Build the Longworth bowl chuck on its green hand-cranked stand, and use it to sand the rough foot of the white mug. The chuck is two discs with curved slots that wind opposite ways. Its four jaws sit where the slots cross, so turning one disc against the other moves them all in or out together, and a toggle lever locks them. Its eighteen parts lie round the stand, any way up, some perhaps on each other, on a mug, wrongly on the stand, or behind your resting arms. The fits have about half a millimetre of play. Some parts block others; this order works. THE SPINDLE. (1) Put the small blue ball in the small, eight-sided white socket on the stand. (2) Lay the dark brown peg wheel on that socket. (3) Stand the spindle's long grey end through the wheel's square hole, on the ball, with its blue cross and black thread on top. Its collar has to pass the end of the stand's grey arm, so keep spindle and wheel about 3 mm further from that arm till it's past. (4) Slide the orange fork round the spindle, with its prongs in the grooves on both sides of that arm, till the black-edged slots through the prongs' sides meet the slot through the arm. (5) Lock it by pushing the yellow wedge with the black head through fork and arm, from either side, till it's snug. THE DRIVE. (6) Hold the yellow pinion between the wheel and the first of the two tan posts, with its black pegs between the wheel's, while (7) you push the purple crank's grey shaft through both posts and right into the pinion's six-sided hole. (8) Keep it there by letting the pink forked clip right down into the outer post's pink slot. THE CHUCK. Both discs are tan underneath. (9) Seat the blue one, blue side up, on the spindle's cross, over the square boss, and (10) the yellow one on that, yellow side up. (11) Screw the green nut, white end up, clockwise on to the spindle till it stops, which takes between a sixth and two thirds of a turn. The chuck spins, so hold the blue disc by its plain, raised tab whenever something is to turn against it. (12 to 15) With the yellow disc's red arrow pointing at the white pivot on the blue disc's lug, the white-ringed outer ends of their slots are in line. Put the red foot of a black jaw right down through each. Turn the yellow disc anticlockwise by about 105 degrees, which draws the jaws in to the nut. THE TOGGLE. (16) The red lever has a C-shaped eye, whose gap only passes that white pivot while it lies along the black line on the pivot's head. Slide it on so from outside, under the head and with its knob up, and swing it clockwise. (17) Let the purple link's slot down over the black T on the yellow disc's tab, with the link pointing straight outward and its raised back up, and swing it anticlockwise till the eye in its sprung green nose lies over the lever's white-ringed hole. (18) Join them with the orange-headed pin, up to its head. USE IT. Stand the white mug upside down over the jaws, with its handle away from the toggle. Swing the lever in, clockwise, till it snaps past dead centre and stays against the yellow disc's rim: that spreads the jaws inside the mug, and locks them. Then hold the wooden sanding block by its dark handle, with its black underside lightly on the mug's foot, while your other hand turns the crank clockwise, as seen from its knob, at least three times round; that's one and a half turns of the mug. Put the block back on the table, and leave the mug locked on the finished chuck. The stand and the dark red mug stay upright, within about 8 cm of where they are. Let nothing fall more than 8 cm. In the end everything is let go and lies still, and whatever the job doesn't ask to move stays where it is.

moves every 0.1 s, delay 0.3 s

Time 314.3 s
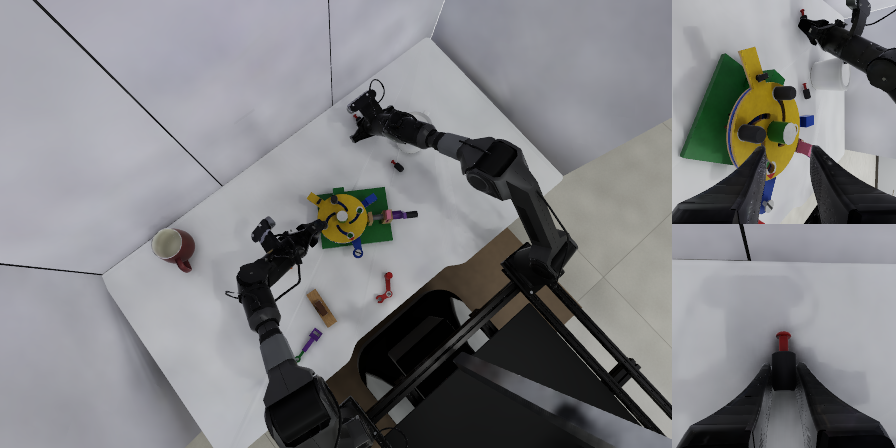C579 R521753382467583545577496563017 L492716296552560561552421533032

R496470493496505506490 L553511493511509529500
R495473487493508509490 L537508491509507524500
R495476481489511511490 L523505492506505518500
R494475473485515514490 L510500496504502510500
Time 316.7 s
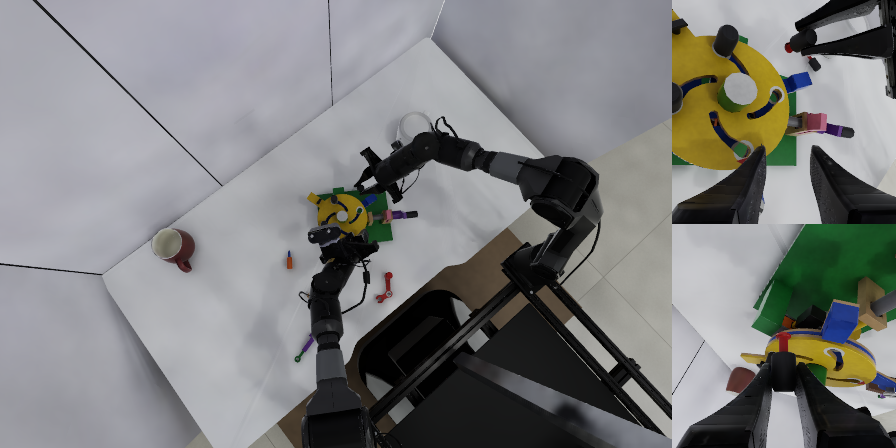C579 R517723318438576480553521418017 L516722293535569564583446513032

R501502481487506500490
R500505487492504501490
R500507491495502501490
R500505494497501501490
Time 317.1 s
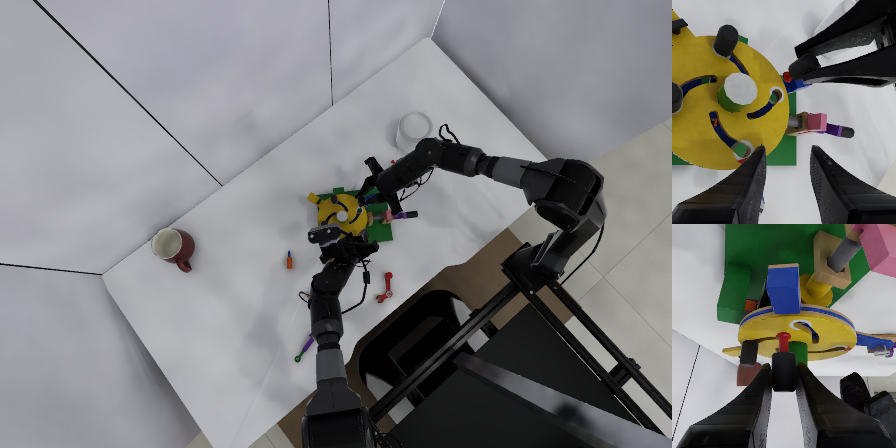C579 R517723311436572473543504410017 L516722293535569564583446513032

R500504496
R500504497
R500504497
R500504497
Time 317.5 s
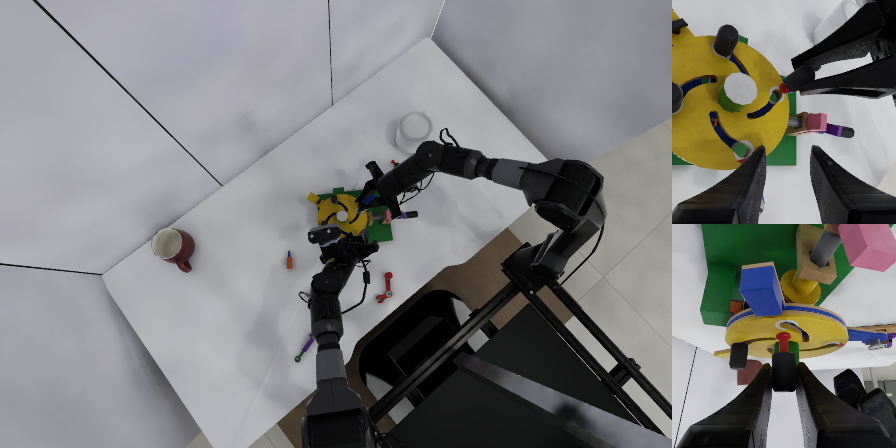C579 R517723310435570472541502409017 L516722293535569564583446513032

R500503497
R500502498
hold
hold
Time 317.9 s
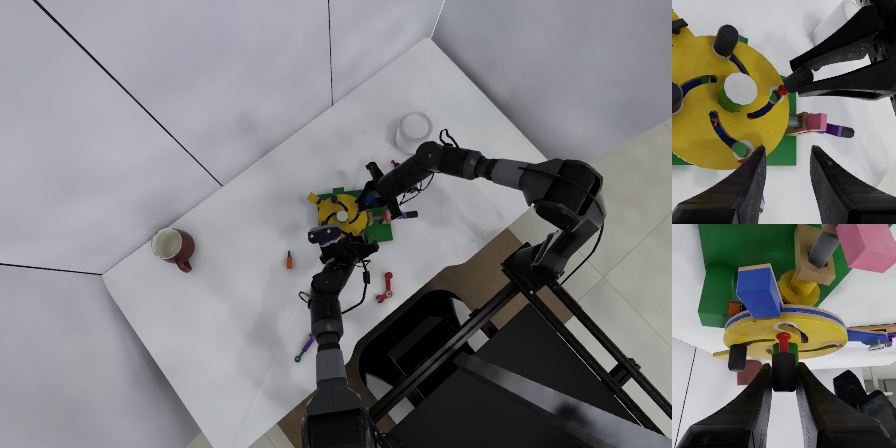C579 R517724309435570471541501409017 L516722293535569564583446513032

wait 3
R500501500
R500502500
R500503499
R500503500
R500503500
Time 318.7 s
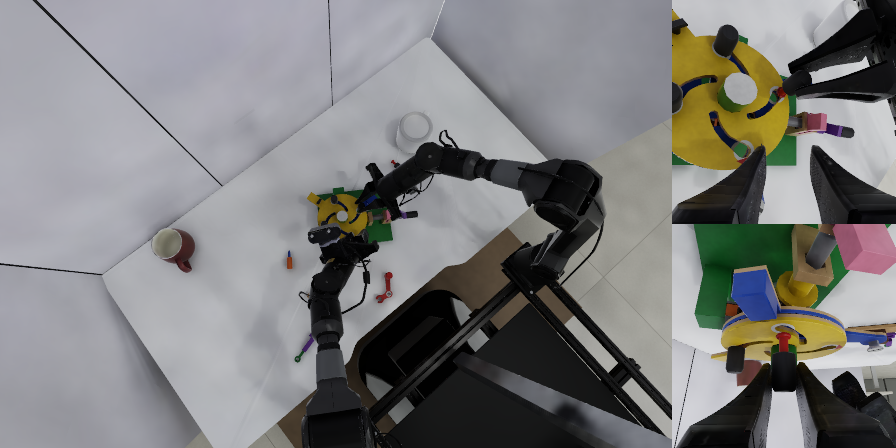C579 R517724309435570471541501409017 L516722293535569564583446513032

R500503500
R500503501
R500503501
R500503501
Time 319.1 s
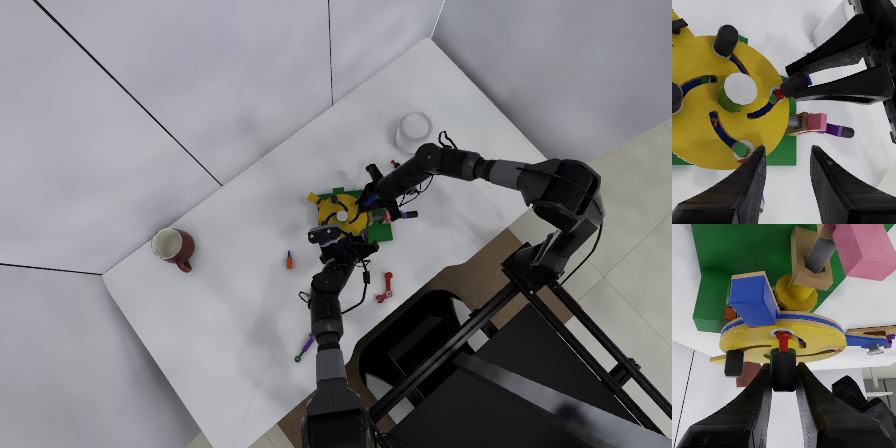C579 R517725309435570471541501409017 L516722293535569564583446513032

R500502501
R500502501
hold
hold
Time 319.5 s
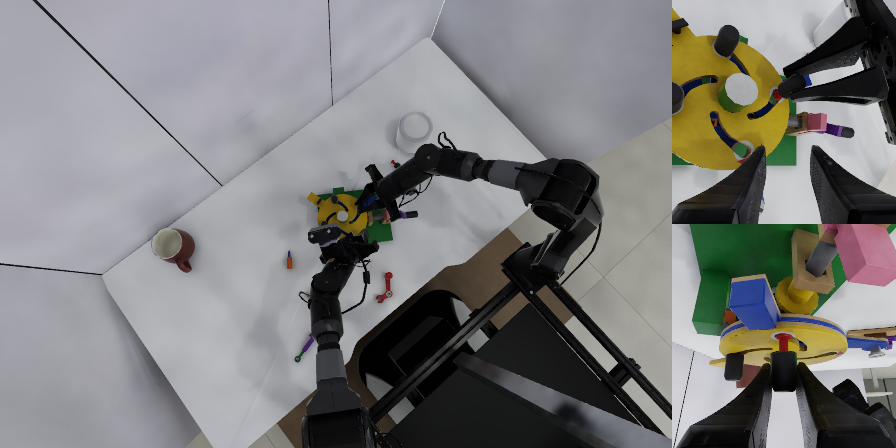C579 R517726309435570471541501409017 L516722293535569564583446513032

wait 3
R500500500
R500500500500501499490
R500500500501501498490
R500501499
R500502499
R500501499
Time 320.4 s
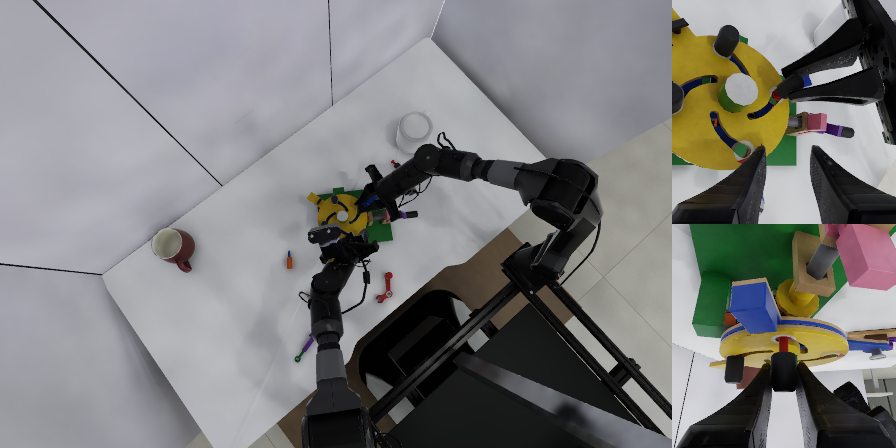C579 R517727309435570472540501409017 L516722293535569564583446513032

R500502500
R500503500
R501504500
R501504499
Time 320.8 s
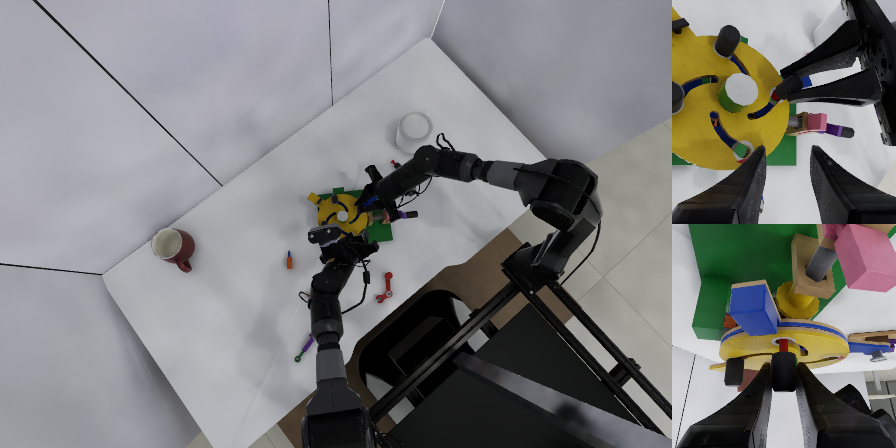C579 R517727309435571472540501408017 L516722293535569564583446513032

R500505499
R500506500
R500506500
R500506500
R500505500
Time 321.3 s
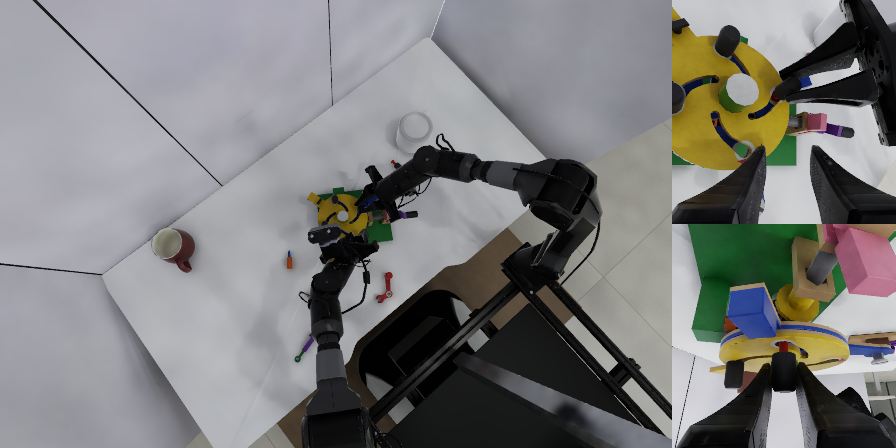C579 R517728309436571472540501409017 L516722293535569564583446513032

R500504500
R500502500
hold
hold
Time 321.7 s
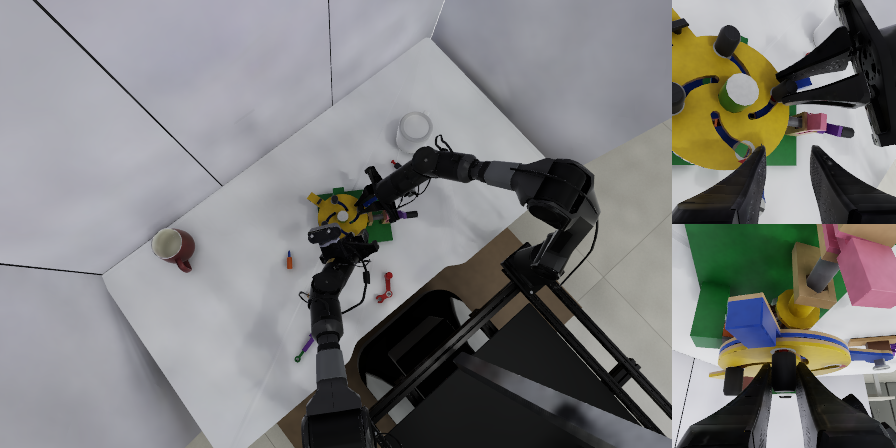C579 R517730309436572472540501409017 L516722293535569564583446513032

hold
R500501500500500500516
R500501500500500500516
R500501500500500500511
hold
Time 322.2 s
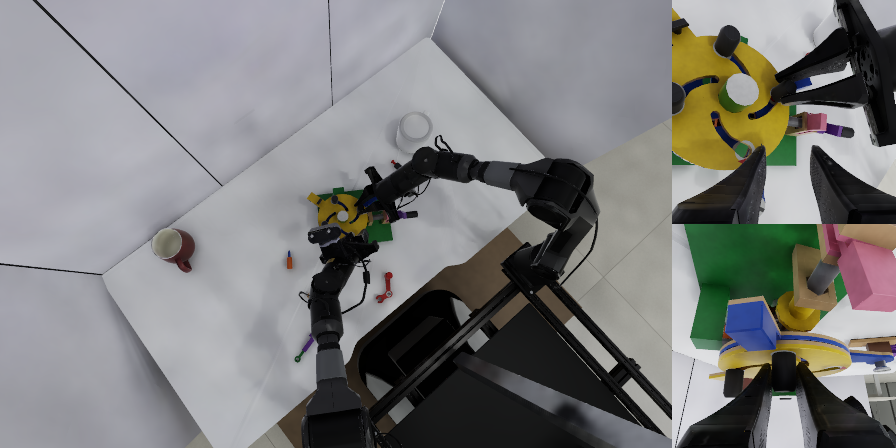C579 R517730309436572472540501409026 L516722293535569564583446513032

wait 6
R503497501
R505494503
R511488506
R516481508
R517478510503498501500
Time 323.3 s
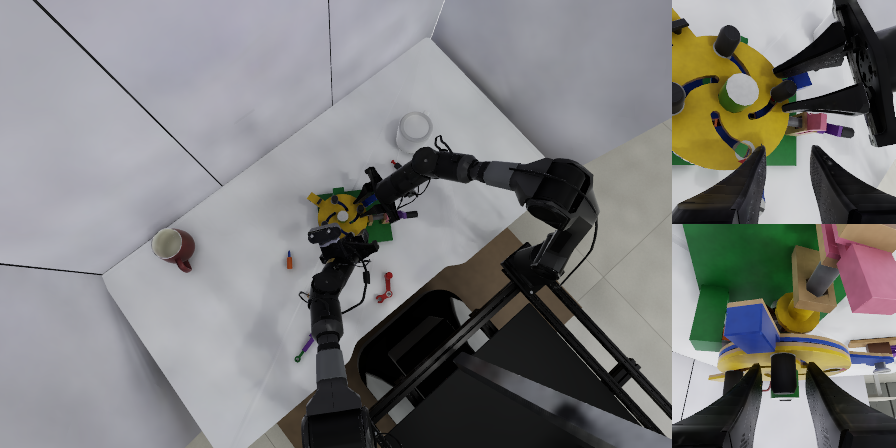C579 R518730309436572472540501409031 L516722293535569564583446513032

R516480510505498501500
R513486512511496501500
R511491514516495501500
R511496520523493501500
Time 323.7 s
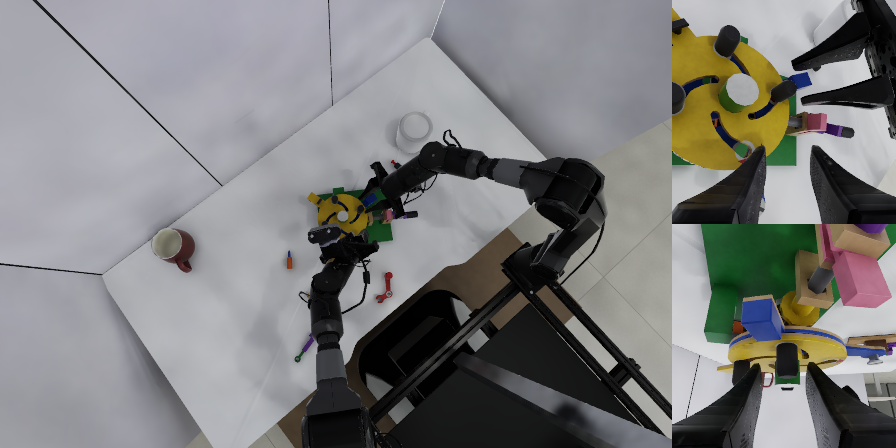C579 R521726312435572474541504409031 L516722293535569564583446513032

R512500526529492501500
R514506529532490499500
R516509530534489498500
R518512529534488496500
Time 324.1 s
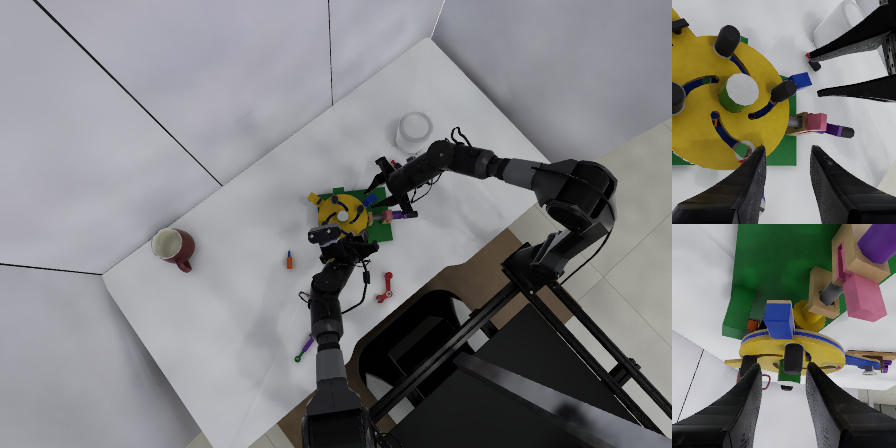C579 R525725316437575483547520414031 L516722293535569564583446513032

R519513529534487494500
R520512530535485493500
R520511529536483492500
R520509528537481491500
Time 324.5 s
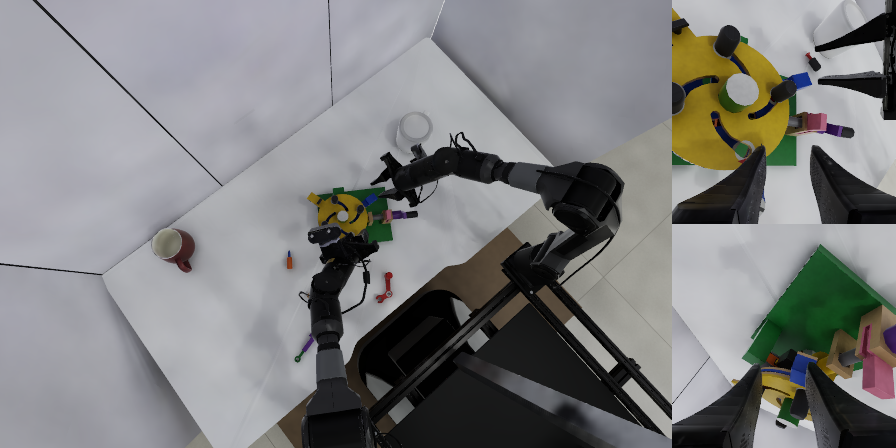C579 R532732326442581505560547435031 L516722293535569564583446513032

R519507527537481490500
R517504525537479489500
R516501523536478489500
R514499520535477488500
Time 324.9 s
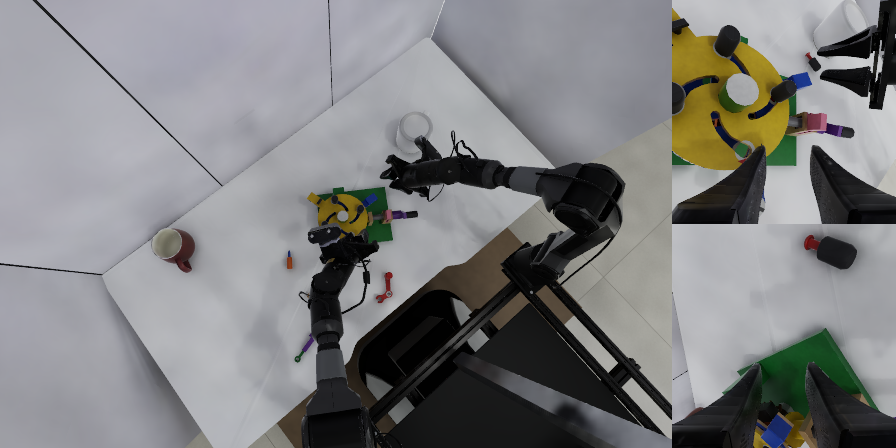C579 R538737334447582522573557463031 L516722293535569564583446513032

R513498518535477488500
R512498515534477487500
R511498513533478487500
R510500509532476486500
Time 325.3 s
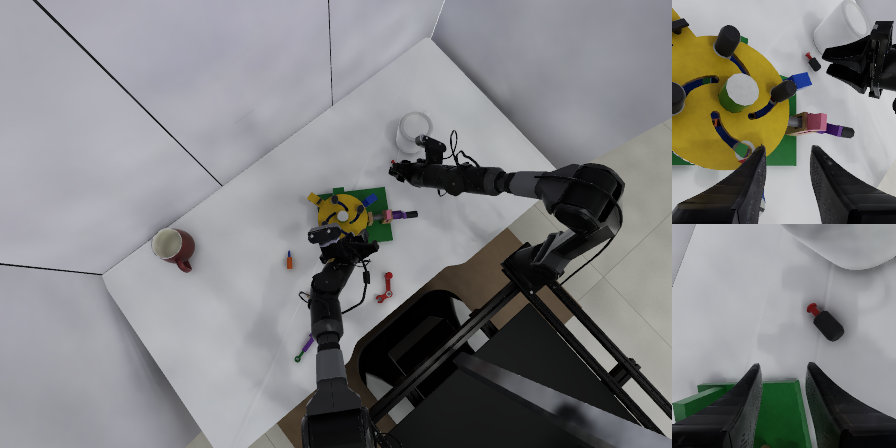C579 R544740340451578538585552503031 L516722293535569564583446513032

R510503505532475485500
R511508499529474484500
R511512495526475484500
R507510494519480487500
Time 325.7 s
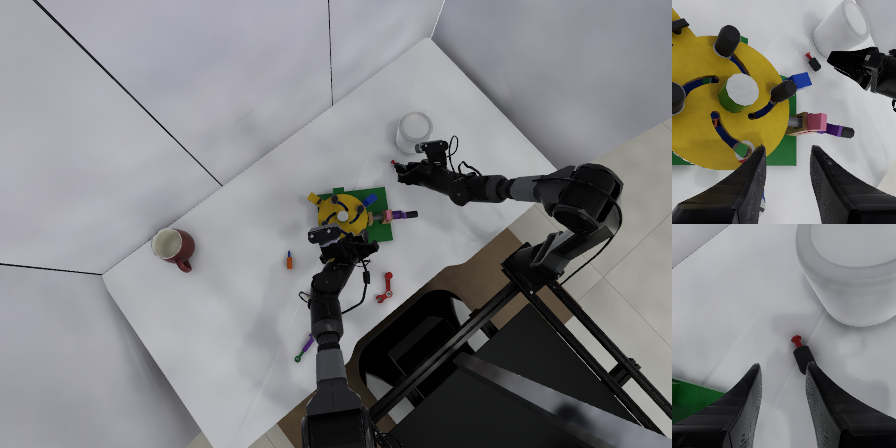C579 R550741343451570552586528543031 L516722293535569564583446513032

R504507494514485491500
R500502497508491496500
R498499499505494499500
R496497500503496500500
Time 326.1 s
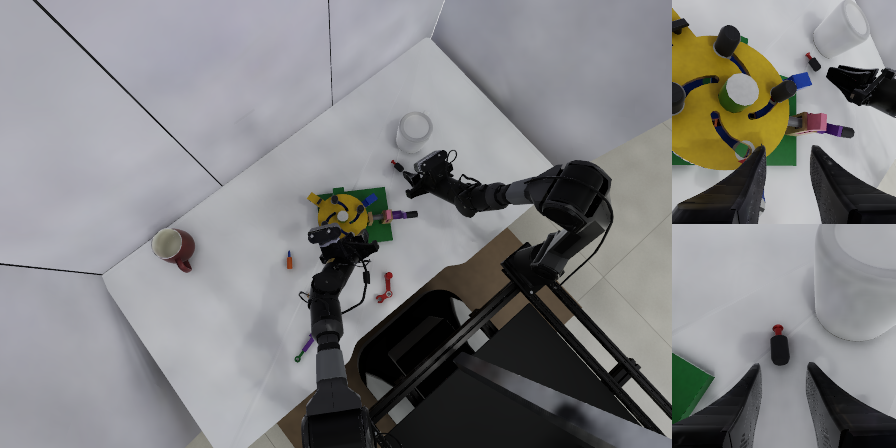C579 R554745342451567555578507562031 L516722293535569564583446513032

R497497500502498500500
R497498500
R497497501
R497497501
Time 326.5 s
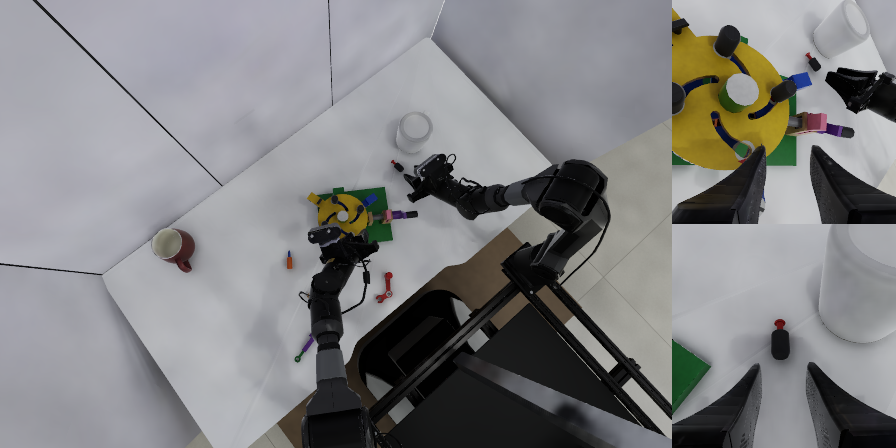C579 R554746341450567555576504565031 L516722293535569564583446513032

R498498501
R498498501
R498498501
R498499500
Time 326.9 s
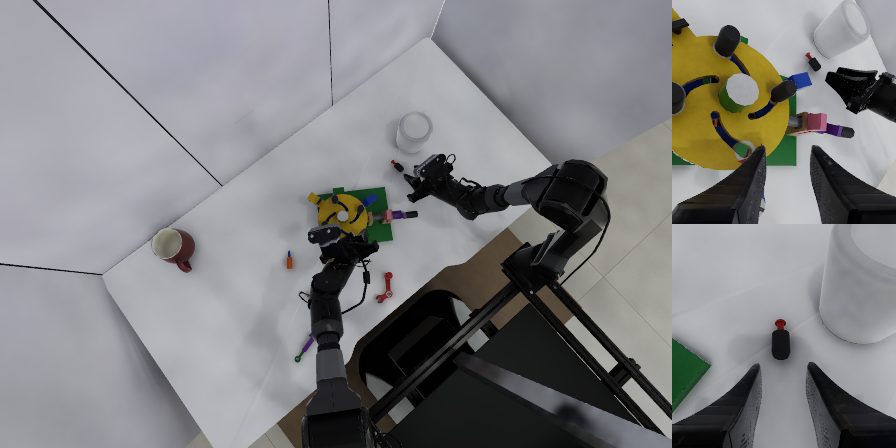C579 R554746341449567555576503565031 L516722293535569564583446513032

hold
hold
hold
hold
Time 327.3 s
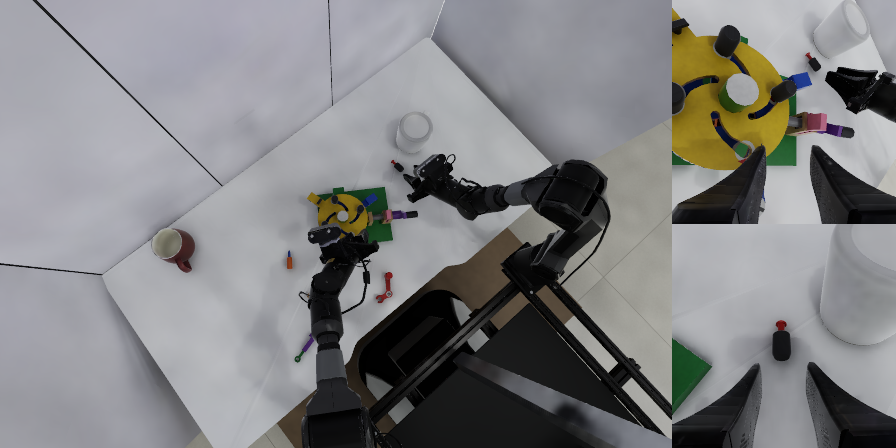C579 R553745341449566555575503566031 L516722293535569564583446513032

R498501503
R496503506
R493508510501500501500
R491511511
R491511512
R495507509
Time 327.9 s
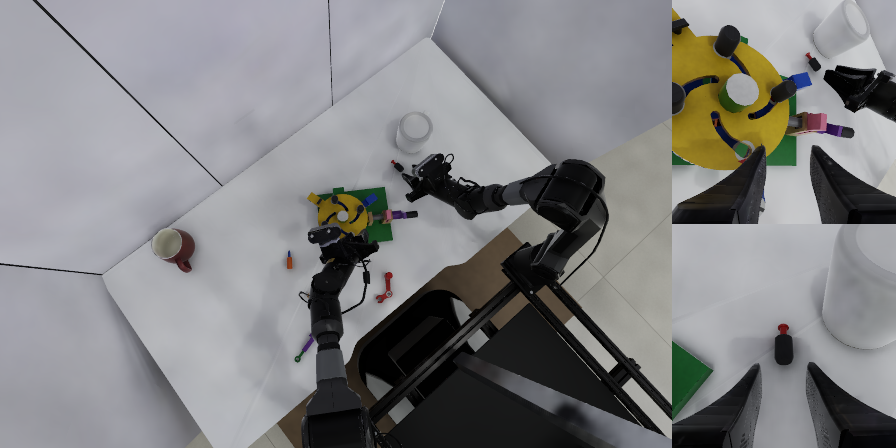C579 R552746342449566555575503566031 L516722293535569564583446513032

R496506508
R497507507
R497507507
R497507507
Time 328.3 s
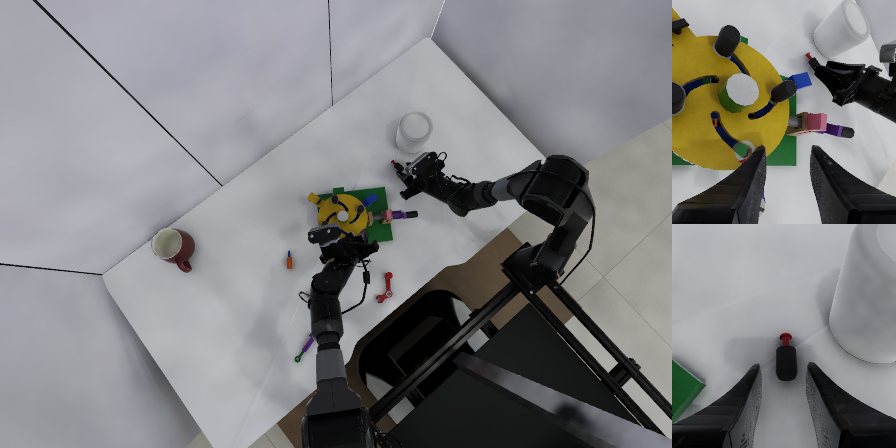C579 R549749345448565555574502567031 L516722293535569564583446513032

R498506506
R498505506
R498504506
R499503504
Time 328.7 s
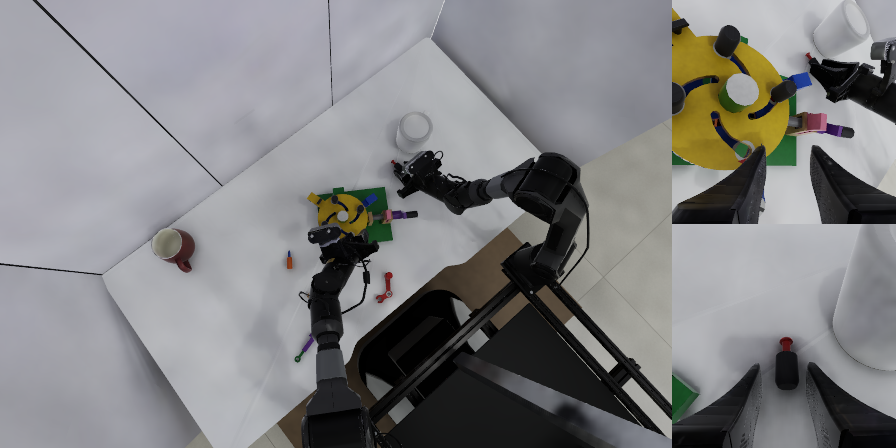C579 R547751346448565555574502567031 L516722293535569564583446513032

R501502503
R502502502
R502501502
R502501502
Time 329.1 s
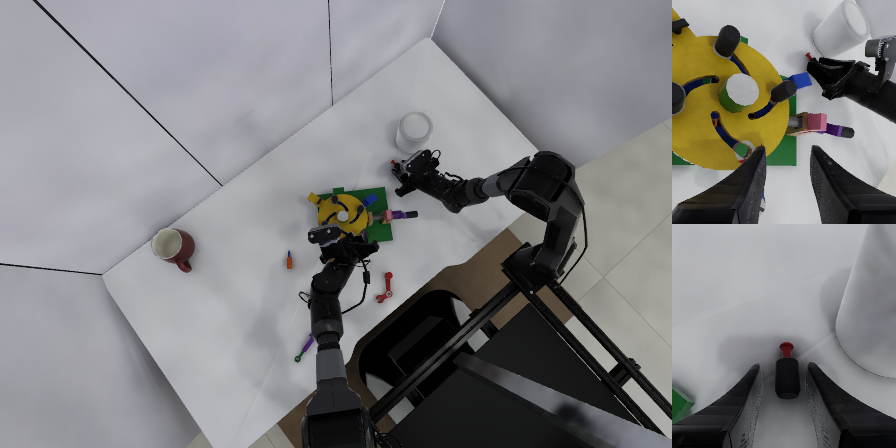C579 R546752347448565555574502567032 L516722293535569564583446513032

R502501502
R501501501
R501500501
hold
hold
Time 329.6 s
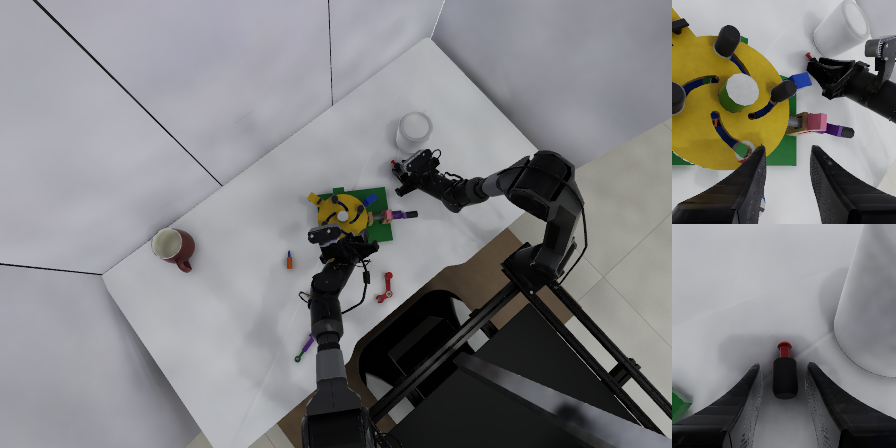C579 R547752348448565555575503566032 L516722293535569564583446513032

R500500500500500500477
R500500500500500500477
R500500500500500500489
R500500500500500500492
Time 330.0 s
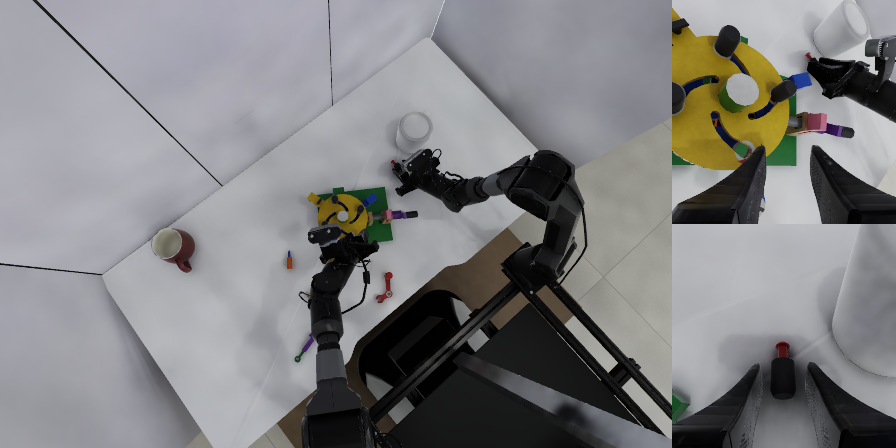C579 R547752348448565555575503566020 L516722293535569564583446513032

R500500500500500500492
R500500500500500500492
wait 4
R500496500 L497500493
R500492499 L494500486499499500500
R499484499 L488500470499497500500
R498475499499500501490 L482501457500496499500
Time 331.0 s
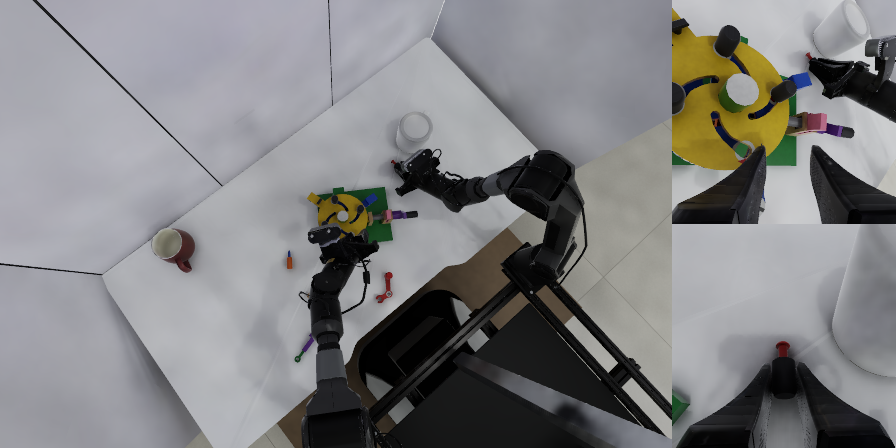C579 R547752348448565555575503566017 L516722293535569564583446513032

R494472500498501503490 L484502460500496500500
R490472501497502505490 L490501469
R483468502495504509490 L497500483
R477464502493505512490 L499499492
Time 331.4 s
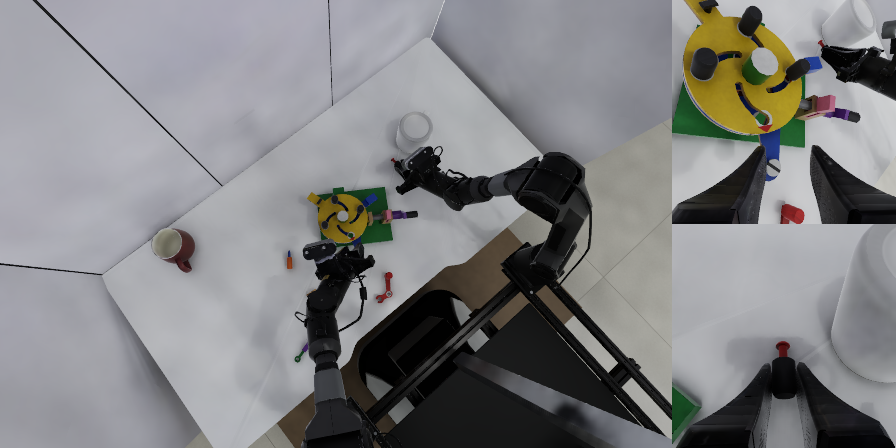C579 R546747348447565555575505566017 L511722281531570565583447518032

R470457499487508517490 L500499497
R463452494482509520490
R461455486475511521490 L502499499
R462460480471512521490 L502500499
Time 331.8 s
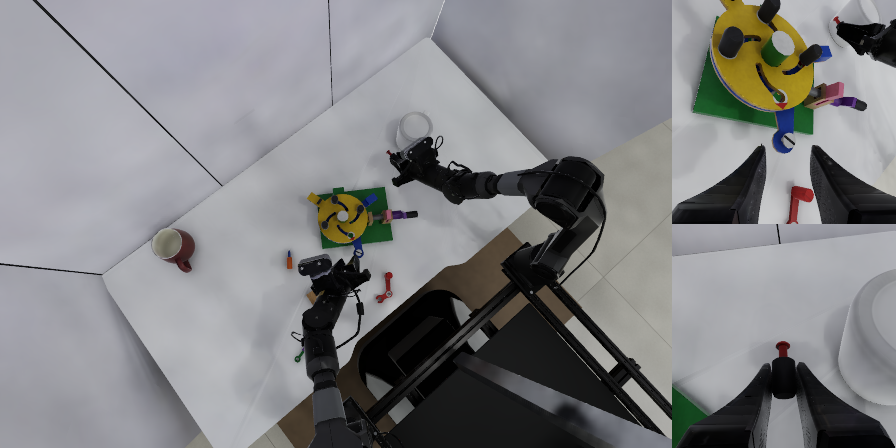C579 R540736350443561554577517562017 L510722277530570565583447518032

R465468473466512518490
R468472469464512516490
R470475463462511513490
R472477460461511511490
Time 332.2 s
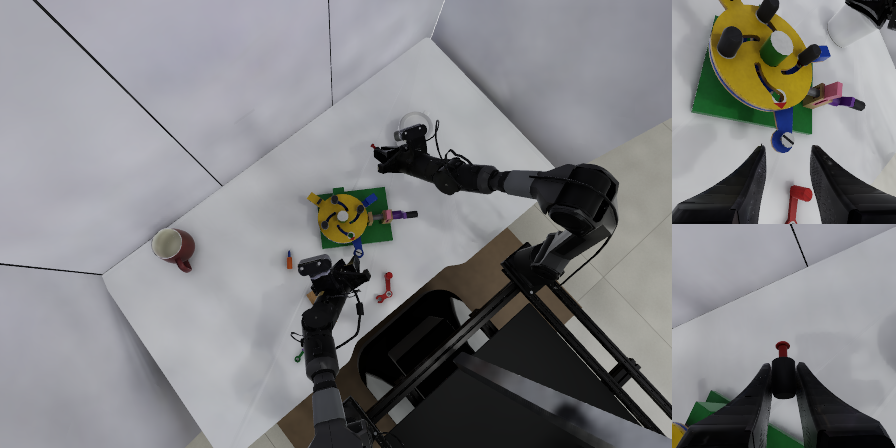C579 R527724346436561546576550541017 L511722277531569565583446517032

R475478456461511508490
R478479454461511506490
R481480451461511502490
R484480449461510500490
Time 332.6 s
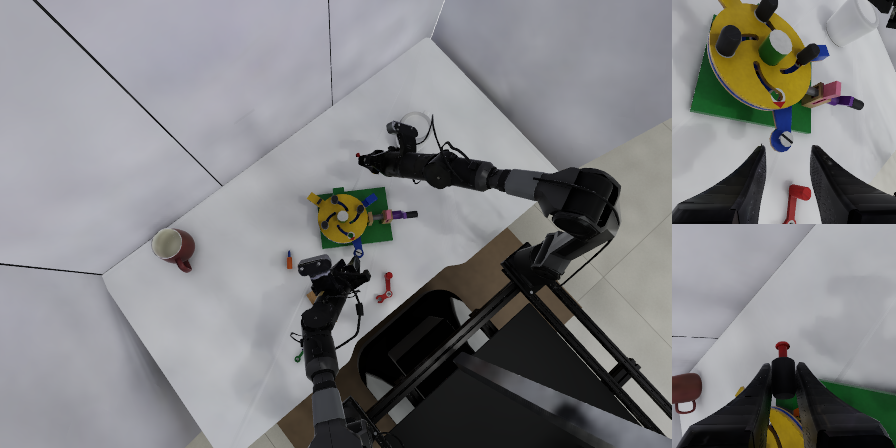C579 R517717336432568528571570503017 L511722277532569565582446517032

R488483446461511497490
R491488444461510494490
R495497443461511490490
R498504444462511486490
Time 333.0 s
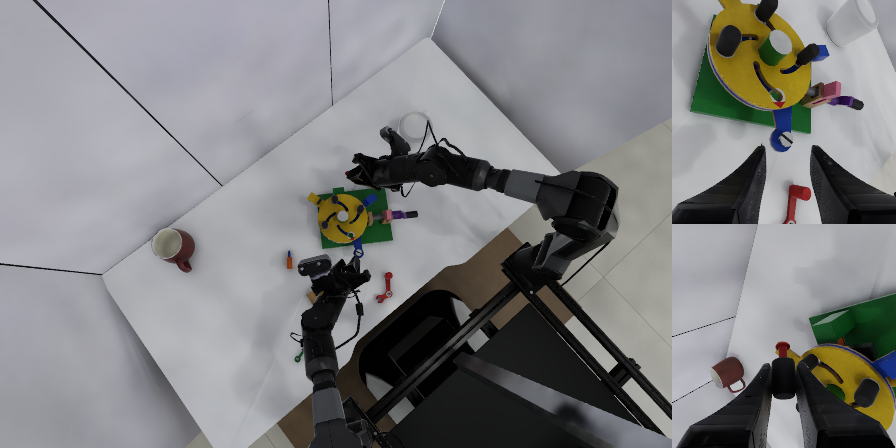C579 R511710322433574509568565465017 L511722277532569565582446517032

R503517448465510482490
R506526452469510480490
R508530460475508481490
R508530466480506482490
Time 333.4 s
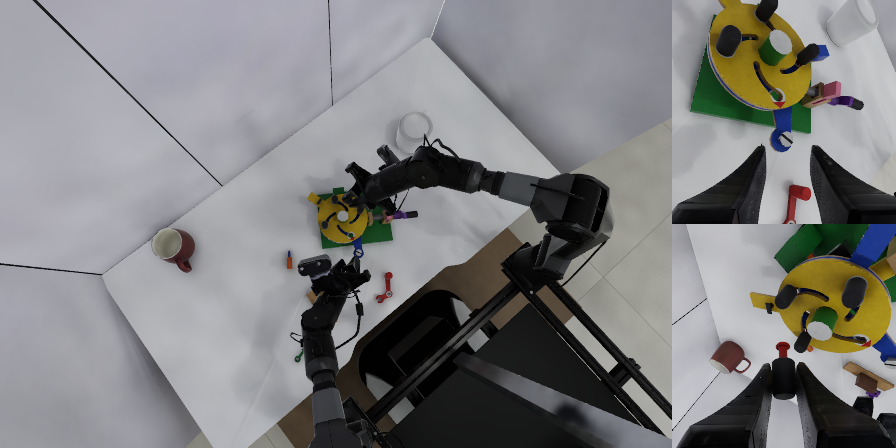C579 R510710306442581487566537435017 L511722277532569565582446517032

R506526474485504487490
R505523479489502490490
R503518484493500494490
R503515487495499496490
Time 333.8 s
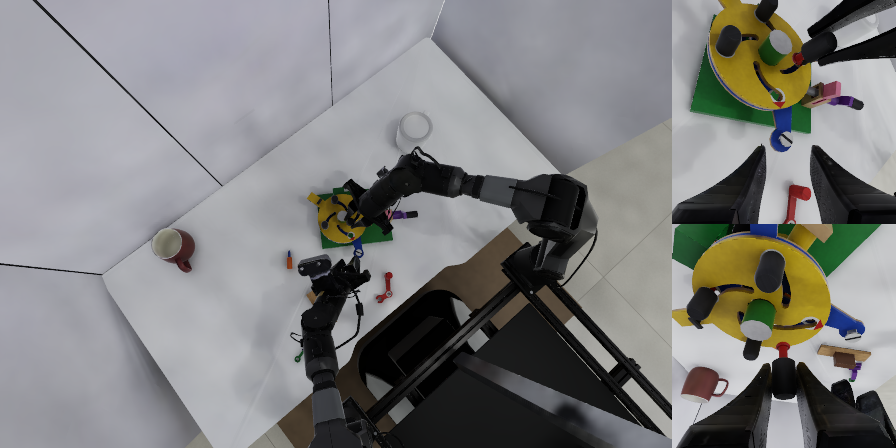C579 R512720298456586474564510423017 L511722277532569565582446517032

R503509489496499497490
R503506489496499498490
R504504489496499498490
R504503490497499498490
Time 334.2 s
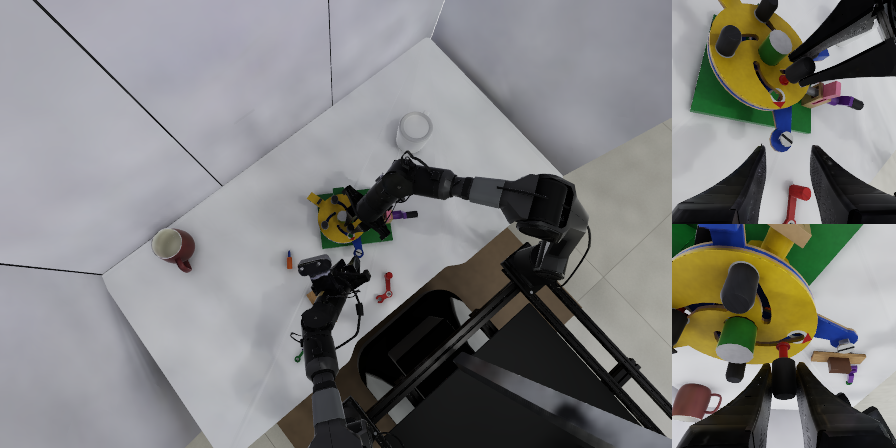C579 R512724296459587472563504422017 L511722277532569565582446517032

R504503490497499498490
R503503490497499498490
R503503492498499498490
R502502495
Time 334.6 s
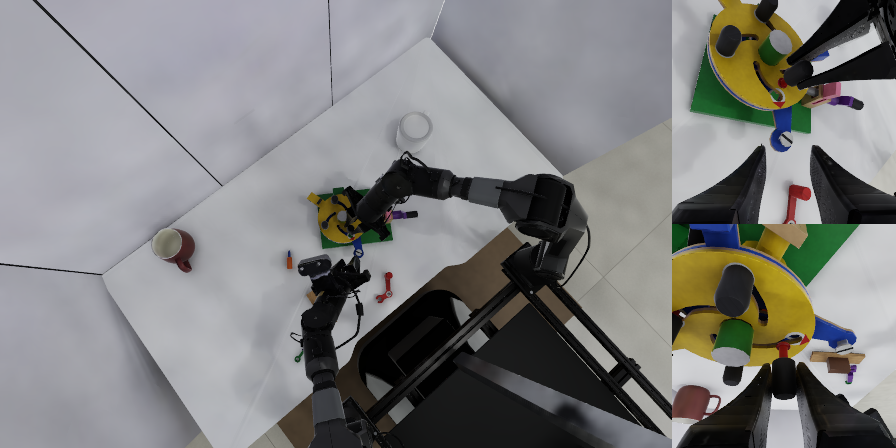C579 R512724295459587471563503422017 L511722277532569565582446517032

R502501497
R501501498
hold
hold
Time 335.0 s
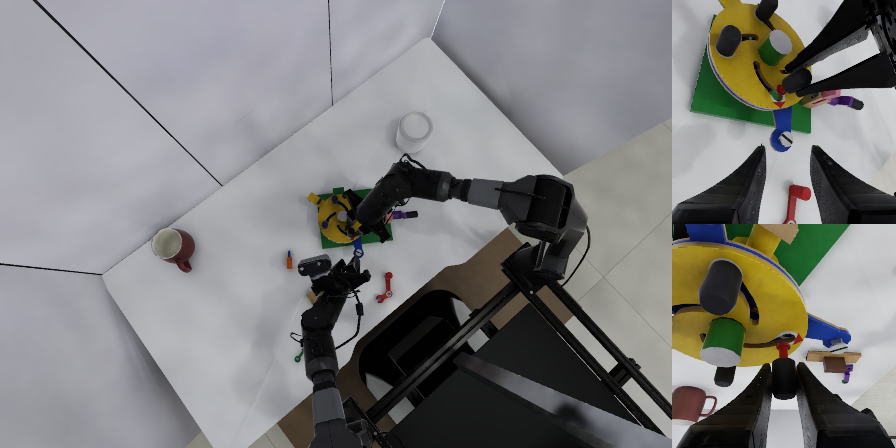C579 R512725294460587470563502423017 L511722277532569565582446517032

hold
hold
hold
R500500501
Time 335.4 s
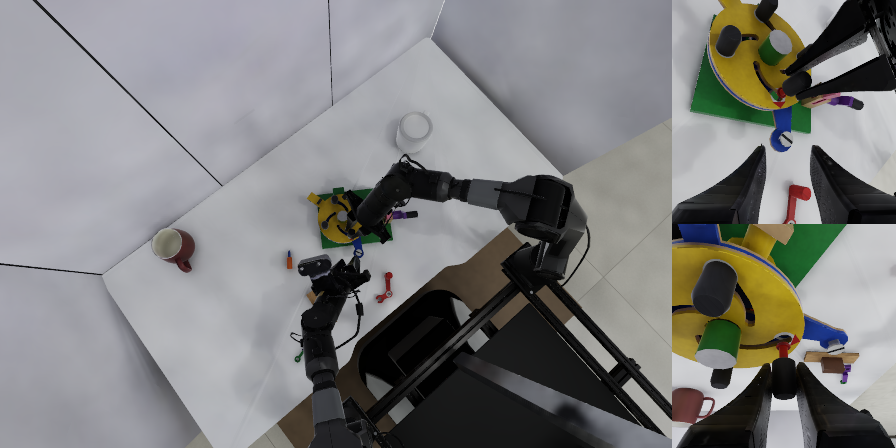C579 R512725293461587469563501423017 L511722277532569565582446517032

R501501501
R501502500500500501490
R502503500
R501503501
R499501502
R498501503
R498501504
R498502504
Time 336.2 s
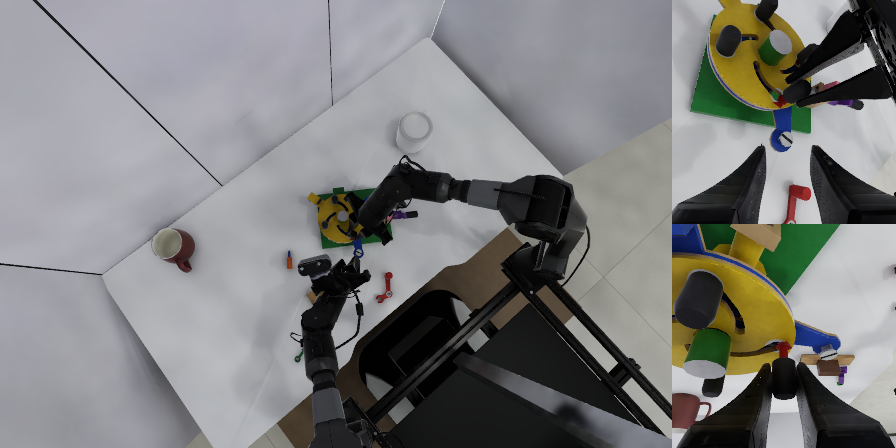C579 R514726292462587468563499423017 L511722277532569565582446517032

R498503504
R498503504
R498504504
R499504504
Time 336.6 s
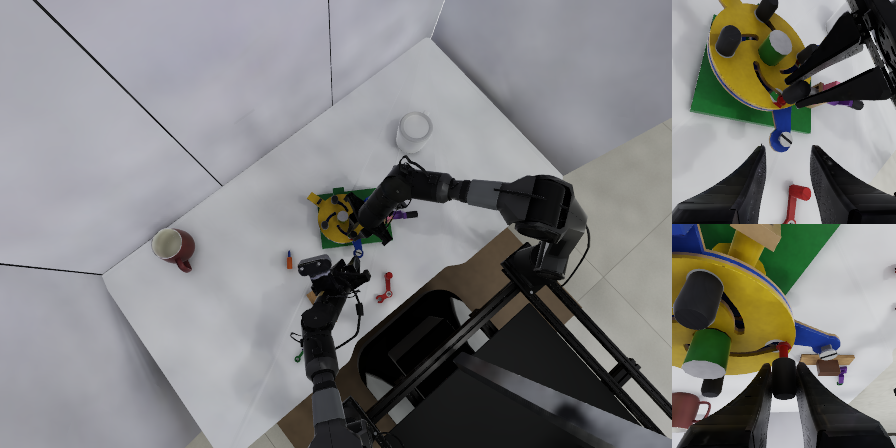C579 R514727292462587468564499423017 L511722277532569565582446517032

R499503504
R499503504
R499503504
R499503504
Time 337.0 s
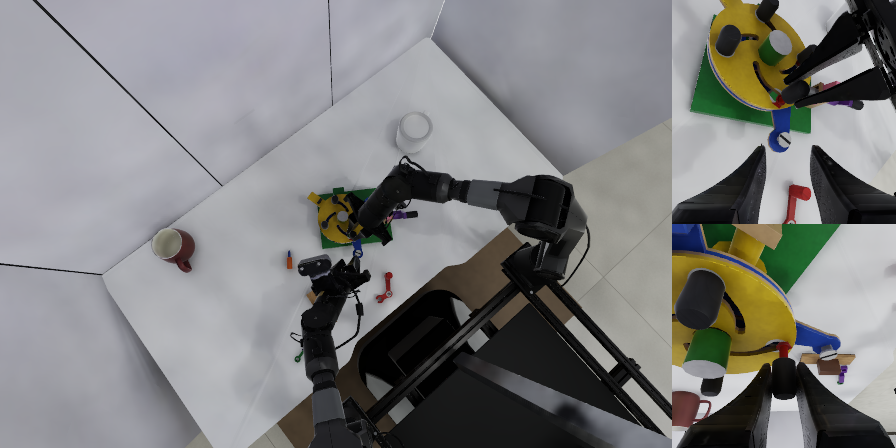C579 R513727292461586468564500423017 L511722277532569565582446517032

R499503504
R500503503
R500503502
R500500500
hold
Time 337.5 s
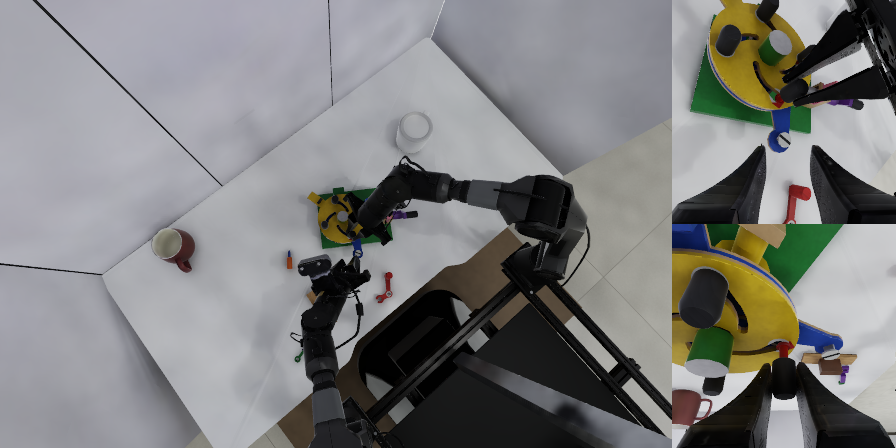C579 R513727293460586468564501423017 L511722277532569565582446517032

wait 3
R500500501
R499500501
R499499501501500499490
R498499501
R498499501502500499490
R499500501
R498497500
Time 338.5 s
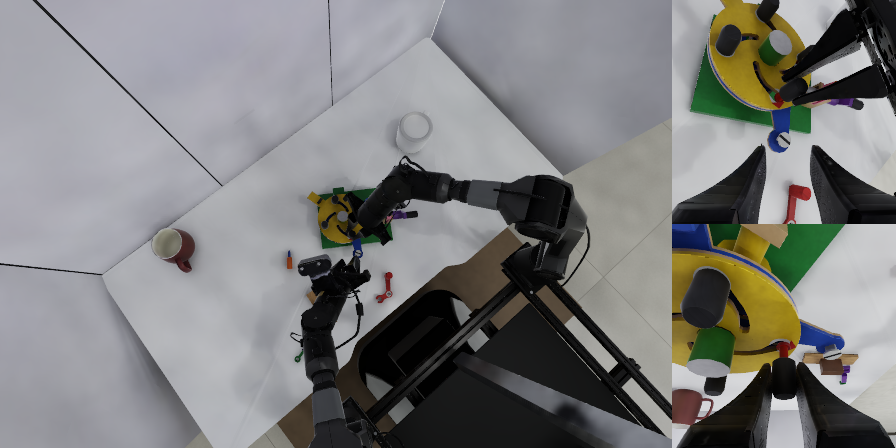C579 R513727293460586469563501422017 L511722277532569565582446517032

R497495499
R497495499
R497496499
R497497499
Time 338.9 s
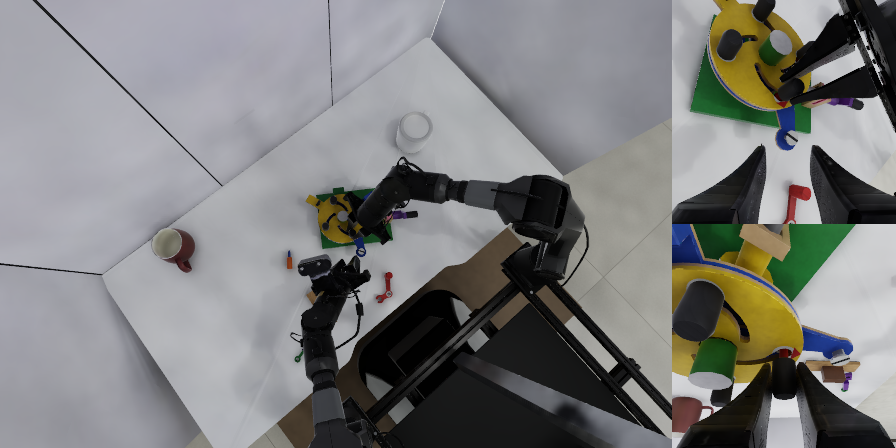C579 R513729294462588470563501422017 L511722277532569565582446517032

R497497499
R498497499
R498496499
R498496500
R498496499
R498496499
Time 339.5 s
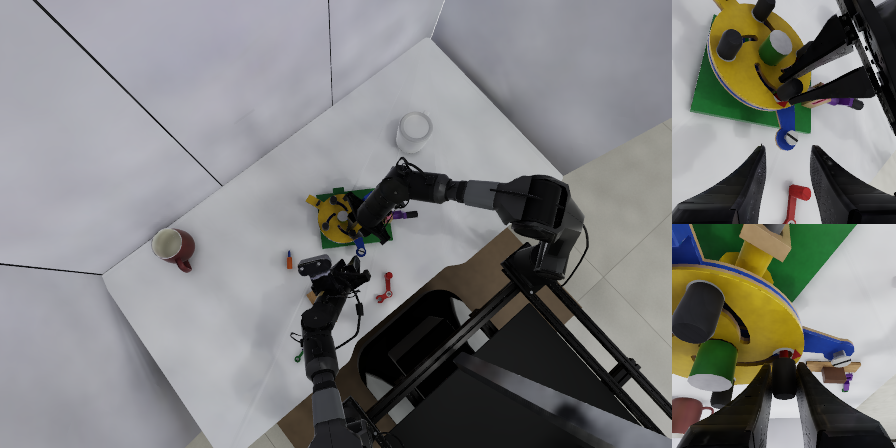C579 R513729294462588470563501423017 L511722277532569565582446517032

R498496499
R498496499
R499497500
R499497500
R499497500
R499497500
R499497500
R499498500
R499498500
R499498500
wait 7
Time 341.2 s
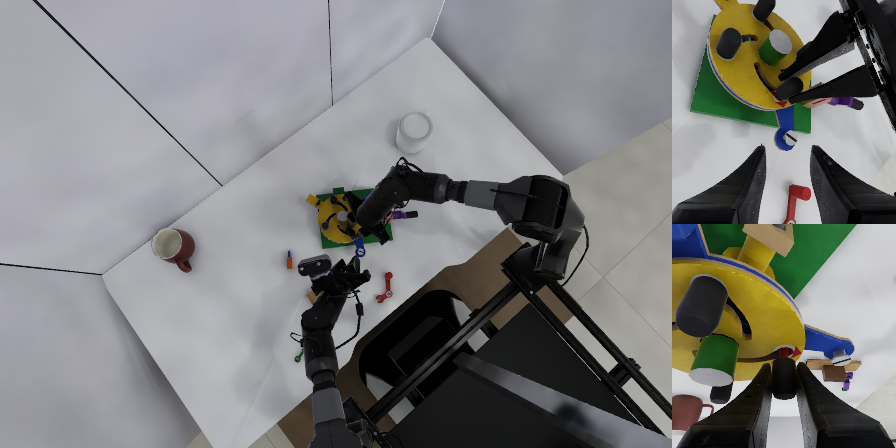C579 R512728294461587470563502423017 L511722277532569565582446517032

R500500499
R499500499
R499501498
R499501498
R499502498
R499502498
R499503499
R500504499
R500505500
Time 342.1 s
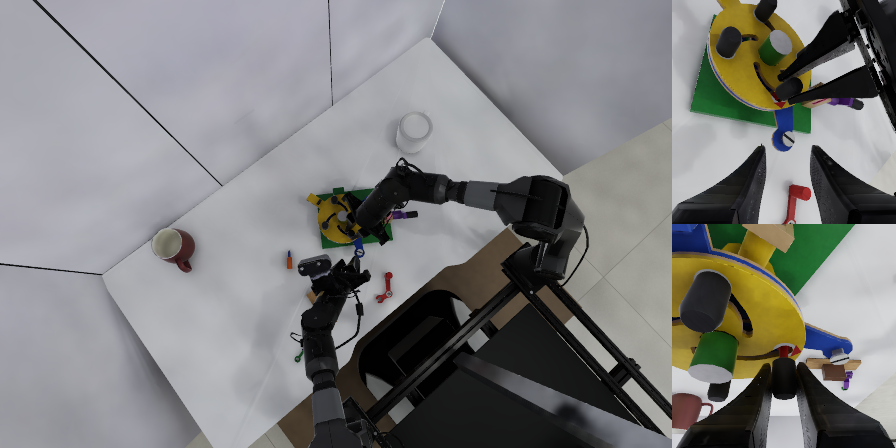C579 R512728293461587470564502423017 L511722277532569565582446517032

R500507500
R500508500
R501509500
R501511500
R502511500
